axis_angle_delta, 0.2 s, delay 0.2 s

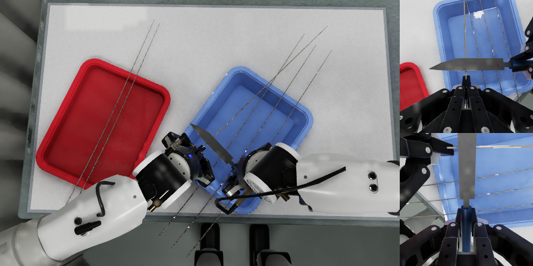R 313 35 154, 4 16 -99, 71 -70 -8, 16. L 355 120 152, 32 -28 -90, -72 -69 -4, 3. Camera 290 113 837, 15 1 -99, 2 -100 -1

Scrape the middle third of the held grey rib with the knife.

right position: -0.8 0.9 -0.2; rotation: -0.74 0.37 0.57 0.1; gripper: 0.0
left position: 0.0 0.0 0.0; gripper: 0.0
